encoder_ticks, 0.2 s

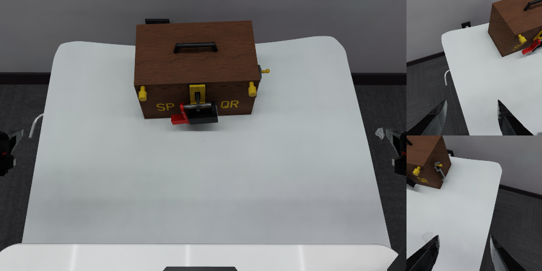R joints -23 39 39 -50 -27 -29, 218 -314 231, 69 18 -70, 26 -97 0, 59. L joints 17 45 39 -42 25 27, 247 292 231, 66 -25 -71, -36 -93 0, 60. Camera 5 2 691, 43 -2 -90, -5 -100 0
1784,2488,2488,1480,1739,1714,59,2242,2558,2494,1566,2338,2351,60

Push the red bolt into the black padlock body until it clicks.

done
